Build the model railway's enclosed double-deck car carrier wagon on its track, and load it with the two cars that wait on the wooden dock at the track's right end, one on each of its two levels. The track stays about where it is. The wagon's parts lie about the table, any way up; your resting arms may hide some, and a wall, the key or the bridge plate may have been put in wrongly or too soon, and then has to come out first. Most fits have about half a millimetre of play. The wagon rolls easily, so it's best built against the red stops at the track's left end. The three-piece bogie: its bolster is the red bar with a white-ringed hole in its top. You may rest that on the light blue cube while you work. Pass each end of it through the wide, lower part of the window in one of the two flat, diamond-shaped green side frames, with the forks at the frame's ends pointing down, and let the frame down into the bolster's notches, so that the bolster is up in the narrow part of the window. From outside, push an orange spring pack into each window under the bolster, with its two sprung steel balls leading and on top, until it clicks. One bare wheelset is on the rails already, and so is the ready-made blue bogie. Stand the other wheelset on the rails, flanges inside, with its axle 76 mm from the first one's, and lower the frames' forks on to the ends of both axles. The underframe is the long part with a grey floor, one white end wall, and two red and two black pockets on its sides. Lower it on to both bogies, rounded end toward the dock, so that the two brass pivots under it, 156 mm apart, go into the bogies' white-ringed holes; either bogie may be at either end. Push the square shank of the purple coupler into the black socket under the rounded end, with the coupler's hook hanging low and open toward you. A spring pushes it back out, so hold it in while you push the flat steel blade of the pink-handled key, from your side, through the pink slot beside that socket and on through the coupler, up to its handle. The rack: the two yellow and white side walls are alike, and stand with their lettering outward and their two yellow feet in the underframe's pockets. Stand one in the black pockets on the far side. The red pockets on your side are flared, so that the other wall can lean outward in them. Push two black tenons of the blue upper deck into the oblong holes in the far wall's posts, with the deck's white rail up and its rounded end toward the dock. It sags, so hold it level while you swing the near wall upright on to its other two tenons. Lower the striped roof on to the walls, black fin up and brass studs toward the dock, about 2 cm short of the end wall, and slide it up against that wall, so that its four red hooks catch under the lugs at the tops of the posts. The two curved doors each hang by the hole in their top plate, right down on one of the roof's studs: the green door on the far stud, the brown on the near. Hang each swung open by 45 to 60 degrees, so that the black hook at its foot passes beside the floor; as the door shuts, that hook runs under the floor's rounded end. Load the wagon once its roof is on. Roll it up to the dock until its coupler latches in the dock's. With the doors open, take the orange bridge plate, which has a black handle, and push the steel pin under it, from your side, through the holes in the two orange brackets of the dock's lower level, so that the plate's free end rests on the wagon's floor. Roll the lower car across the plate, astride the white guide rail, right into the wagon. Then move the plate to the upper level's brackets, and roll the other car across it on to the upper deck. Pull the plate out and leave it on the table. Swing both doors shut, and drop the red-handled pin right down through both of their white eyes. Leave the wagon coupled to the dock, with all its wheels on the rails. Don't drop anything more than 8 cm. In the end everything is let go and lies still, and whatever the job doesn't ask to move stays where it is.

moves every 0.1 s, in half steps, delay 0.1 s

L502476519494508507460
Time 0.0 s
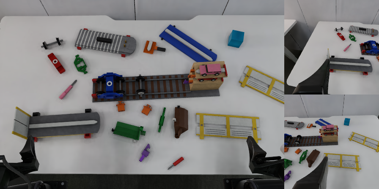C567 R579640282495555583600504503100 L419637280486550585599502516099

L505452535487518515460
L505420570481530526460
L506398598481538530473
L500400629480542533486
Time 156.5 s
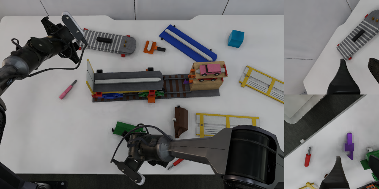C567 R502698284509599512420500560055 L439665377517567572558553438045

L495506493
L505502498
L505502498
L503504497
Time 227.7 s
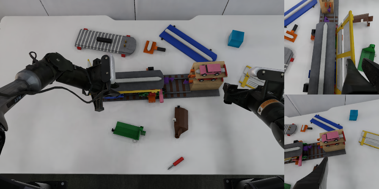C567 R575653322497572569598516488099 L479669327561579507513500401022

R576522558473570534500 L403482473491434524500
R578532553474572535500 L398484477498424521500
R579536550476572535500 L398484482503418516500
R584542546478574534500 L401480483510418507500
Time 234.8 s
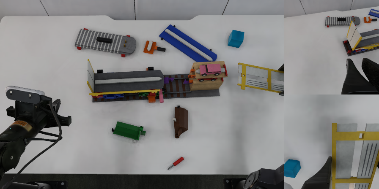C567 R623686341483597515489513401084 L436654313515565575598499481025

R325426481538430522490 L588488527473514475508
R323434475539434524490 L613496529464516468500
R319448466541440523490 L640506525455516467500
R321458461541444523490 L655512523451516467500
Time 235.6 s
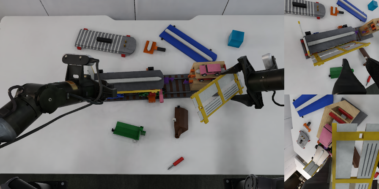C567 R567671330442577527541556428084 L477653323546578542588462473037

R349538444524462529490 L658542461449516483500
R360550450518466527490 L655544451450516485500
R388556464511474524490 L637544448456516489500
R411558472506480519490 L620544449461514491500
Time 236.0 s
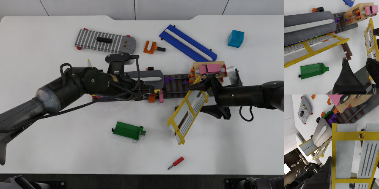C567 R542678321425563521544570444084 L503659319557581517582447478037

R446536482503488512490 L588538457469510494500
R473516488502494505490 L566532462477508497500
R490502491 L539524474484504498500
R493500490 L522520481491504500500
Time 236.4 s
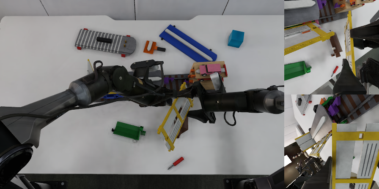C567 R534684320421559517543574448084 L517665314560580504579442482037

R493500488 L511514484494502501500
R493500488 L505510487
R496500491 L504508489
R498500495 L503508492
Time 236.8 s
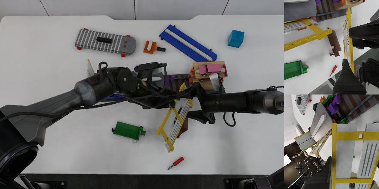C567 R534684319421559517544574449084 L519666313560580501579441483037

R497498497 L503508492
L503508492
L503506492
L502504495
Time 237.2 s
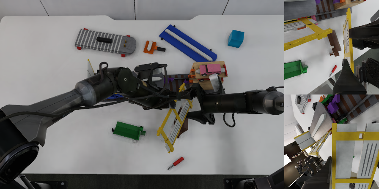C567 R534684319421558517544574449084 L519667313560580501579441483037

L500502496
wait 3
L504510498
L511518500497504499500
L516526502
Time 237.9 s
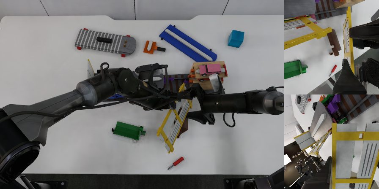C567 R533684318420558517544574449084 L520668312560580500579441483037

L519526503
L515516504
L517510508501500497500
L516508511
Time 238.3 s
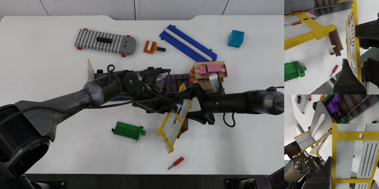C567 R533684318420558517544574449084 L522673311560580496579441483037

L516508511
L513508510
L514508507
L515508509
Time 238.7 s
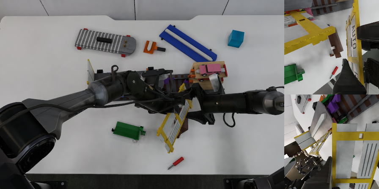C567 R533684318420558517543574449084 L523675311560580495578440483037

L512506508
L509500509
L506496508
L504496509
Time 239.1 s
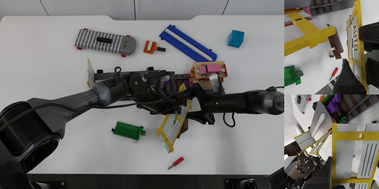C567 R533684318420558517543574449084 L525676311560580495578440483037

L504496509
L504496509
L503496507
L502498504502500499463
L501500502502500499463
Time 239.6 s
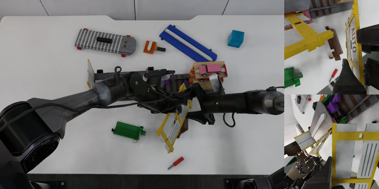C567 R533684318420558517543574449084 L525676312561580497578440483030

L500500500500500500478
L500500500500500500495
L500500500500500500495
L500500500500500500495
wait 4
R503500501
R504500500
R504500500500502500516
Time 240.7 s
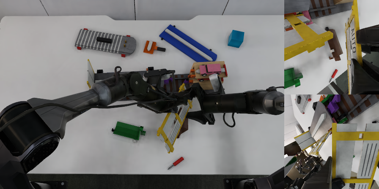C567 R533684318420558517543574449084 L525676312561579497578440482006

R504500500500500500516
R504500500500500500513
R504502500
R505502502
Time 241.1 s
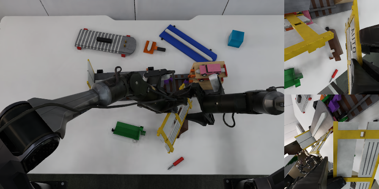C567 R533683318420557516543574449099 L525676312561580497578440482006

R505504502
R505502502
R509500500
R513496499
R512496497
R507498495
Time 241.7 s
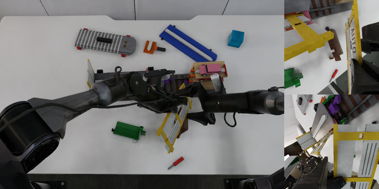C567 R534683319420557518542574448099 L525676312561580497578440482006

R502500495
R500500496
R498498496
R498498496
R515488494
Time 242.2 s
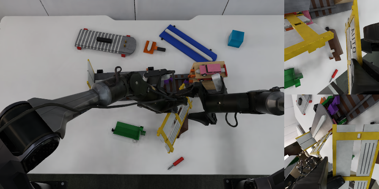C567 R535683319420558517543574448099 L525676312561580497578440482006

R531478491
R541470489
R545468487
R528478490
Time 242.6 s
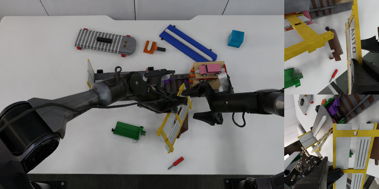C567 R540679317420558517543574449099 L525676312561580497578440482006

R513490494
R504496500
R502498504
R502498504
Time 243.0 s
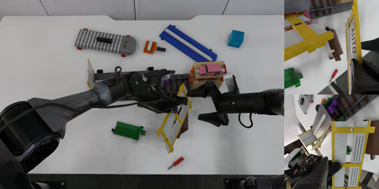C567 R542677316420558516543574448099 L525676312561580497578440482006

R502498504
R500498504
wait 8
R506504484501494488500
R511506467505486476500
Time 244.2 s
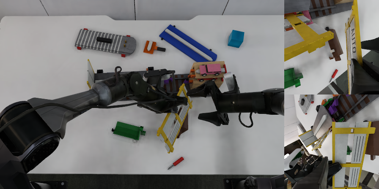C567 R543677316420558517543574449099 L525676312561580497578440482006

R527512451510478458500 L497476517509508496495
R536520438513474446500 L495450533518514492495
R551522442520474436500 L483416560533526490495
R560520452526474434500 L470394581544534491495
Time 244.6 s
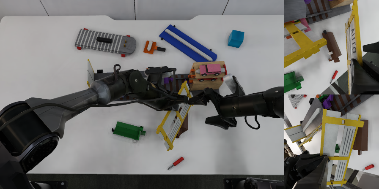C567 R546676310432573512564566461099 L526672315563578499575439475006

R568510472536478434500 L450390599553544496495
R571500488543480435500 L438394606560548502495
R569482507552482440500 L425416603560552508495
R566470521556484444500 L418434597560554513495
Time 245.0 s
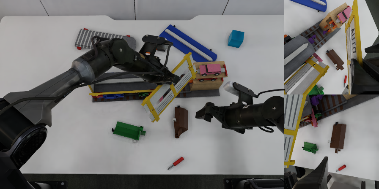C567 R556676304459589520588544484099 L520654332566575506563449442006

R556452532564484452500 L417474589557558516495
R546438539568484457500 L416512583553562520495
R533426540570484465500 L416562572542564525495
R522418540568484472500 L416594563534562527495
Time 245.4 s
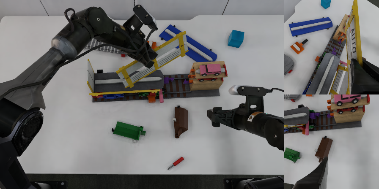C567 R564667308480585548598520506099 L507647347564576510541477411006

R510426533559484480500 L415610551526556528495
R501434526550486484500 L416612543520548526495
R497460517532490493500 L427590532514536522495
R496480511517494499500 L438568523509526520495
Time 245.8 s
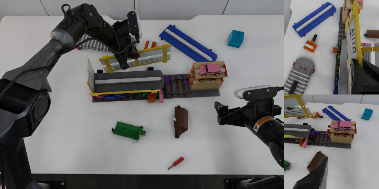C567 R567657312485571569598505517099 L496661355556583505516495401006

R494494507509496500500 L459538511503514512495
R495498504 L476520504499506507495
R495498504 L488512499
R495496504 L493510499
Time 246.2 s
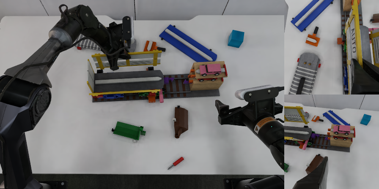C567 R567655313485567573598502519099 L488669359551586504505501400006

R495498504 L493510499
R496498502 L492510497
L494510496
L495506498
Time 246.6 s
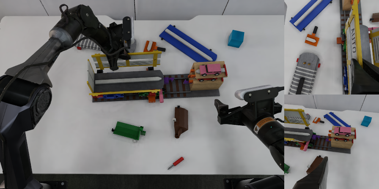C567 R566654313484565574598503520099 L488669359550586503505500400006

L497504499
hold
hold
hold
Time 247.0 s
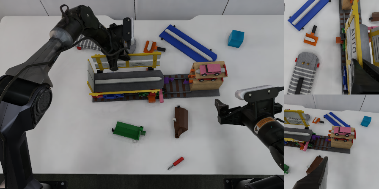C567 R567654313484565574598502519099 L488670358550587502504500400006

hold
L496504500
L492508501
L489512500
L488516499
L488518497
L490516498
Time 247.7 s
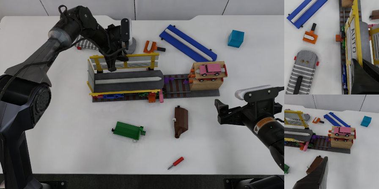C567 R566654313484565574598502519099 L486671358549587501504498400006

L494510501
L499504503
hold
hold
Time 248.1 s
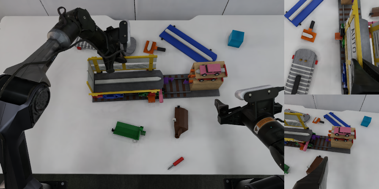C567 R566654313484565574598502519099 L485673358549587500504498400006

hold
hold
L502500504
hold
hold
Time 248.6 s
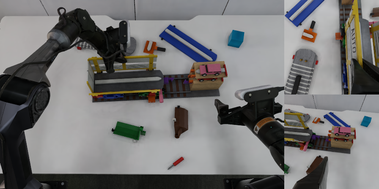C567 R566654313484565574598502519099 L485673358549587501504498400006

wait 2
L501504502502500499495
L501510502
L500508500
L500504500
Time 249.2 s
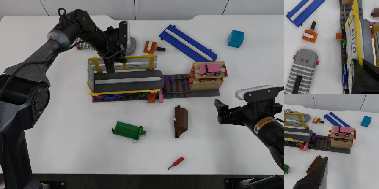C567 R566654313484565574598502519099 L485674358550587502505499400006

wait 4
L500508500
L500514500
L500512500
L500516500
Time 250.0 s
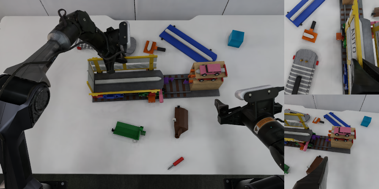C567 R566654313484565574598502519099 L485674358550587502505500400006

L500520500
L500518500
L500514500
L500508500
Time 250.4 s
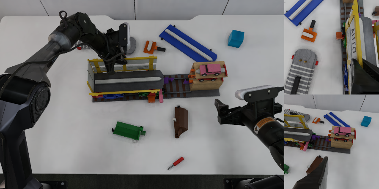C567 R566654313484565574598502519099 L485676358550587502505500400006

L500506500
L500506500
L500506500
L500504500
hold
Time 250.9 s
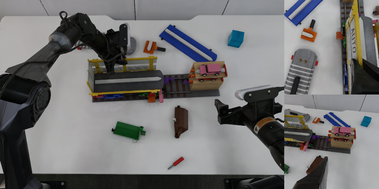C567 R566654313484565574598502519099 L485677358550587502505500400006

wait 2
L500502500500500500527
L500502500500500500527
L500502500500500500519
hold
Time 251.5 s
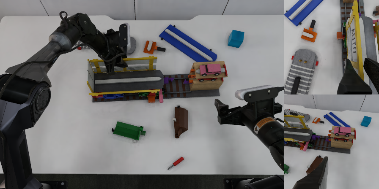C567 R566654313484565574598502519099 L485677358550586502505500400030

hold
hold
hold
R498488525498498495460 L492488497
R498476549495498489460 L486476498
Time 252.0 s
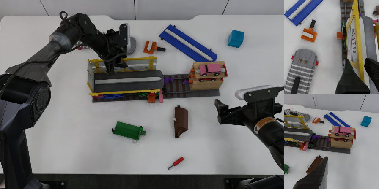C567 R566654314484565574598502519092 L485677358550586502505500400032

R492464591491492484462 L471458493501494502500
R488466617485488480481 L459438487502488504500
R483482641478482479493 L444424477502472505500
R478500652474480481500 L433420466501458508500
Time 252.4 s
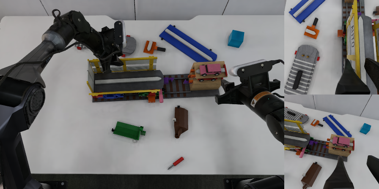C567 R565649326486569571597495524048 L482673358550587504508501400032

R477526655473476483500 L420426457504442509500
R476544653473472488500 L413430451509430509500
R477566646474470492500 L407438443514424507500
R476580639478468494500 L406442435517422503500
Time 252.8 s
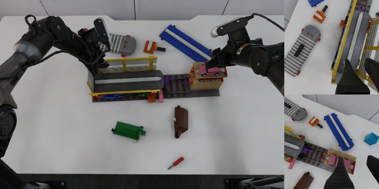C567 R560653355485581556591490540047 L468661349541589520540502408032

R479596630480466500500 L405452428521422497500
R480606623483464501500 L404458422525422491500
R482620608486464504500 L410472415529424483500
R483628599488462507500 L415480411532426479500
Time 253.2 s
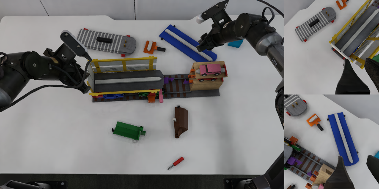C567 R556670378477587543581493558047 L452654335528586543575509435032

R485622581491466509500 L424490413534434474500
R487612565493468510500 L431498417535440471500
R487586545498478510500 L446502432532454473500
R488564532500484509500 L461504445528462474500
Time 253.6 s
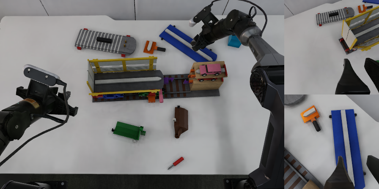C567 R554692391467588533569499572047 L440655318518574565595505468032

R488536518499490507500 L477496473521478484500
R491518510498496505500 L490490491514488492500
R495504504 L495484504510498498500
L498484505506498499500
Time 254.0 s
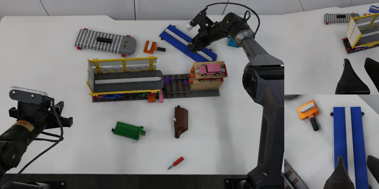C567 R553699394463588531565501576047 L436657312515567572598498481032

L498486505507500501500
L500486504506500499500
L500488504
L501492502
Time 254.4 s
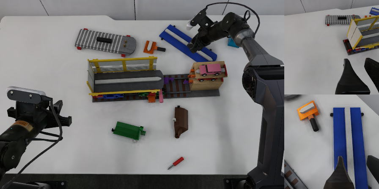C567 R552699394463588531565501576047 L436656313515566574598498482032

L501494502
L499496503
hold
hold
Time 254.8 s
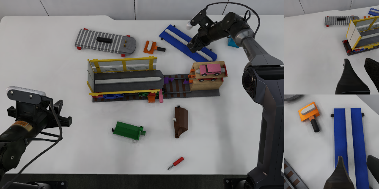C567 R552699394462587530565502576047 L436655313515565574598499481032

hold
hold
R498508505
R497518508
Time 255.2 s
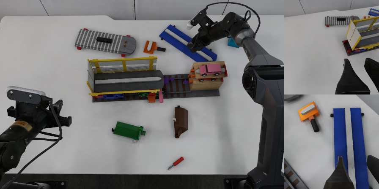C567 R552699394462587530565502576047 L436655313515565574598499481032

R493526510
R490530511
R491522509
R492516508
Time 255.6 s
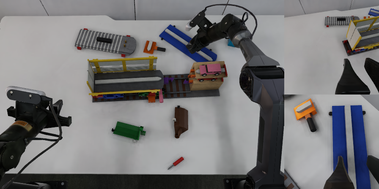C567 R552703396462587530565503576047 L436655313515565574598499481032

R492514508
R489514509504502498500
R488512507
R486512508
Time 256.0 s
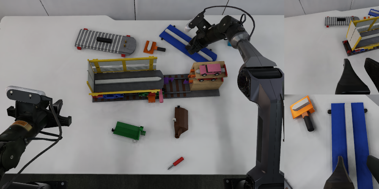C567 R552705397462587530566503575047 L436655313515565575598499481032

R487514510
R491512510
R493506510
R494500507
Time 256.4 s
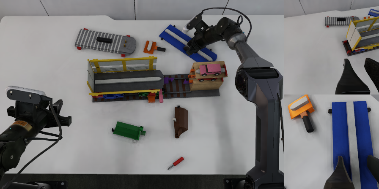C567 R550708397462587530566503575047 L436655313515565575598499481032

R494498507
R496500506
R495498504
R497500503
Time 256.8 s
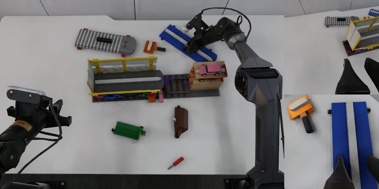C567 R550708397462587531566503575047 L436655313515565575598499481032

R499500503502500499460
R500500500499498498460
R502502499499498498468
R501502497500500500487
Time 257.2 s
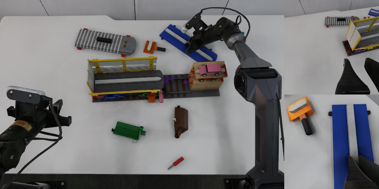C567 R550708398462587532566501575013 L436655313515565575598499481032

R501502497498500501488
R501502497498500501488
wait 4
R499486498500498500490
R497472497
R488440497504492498490
R481410495508486499490
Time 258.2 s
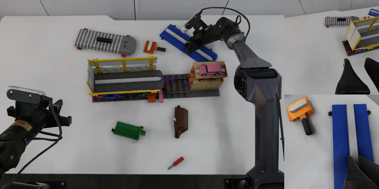C567 R550707398462587531566502575014 L436655313515565575598499481032

R460376489514476498490
R442354482519470498490
R424350461519462498490
R413356442516460497490
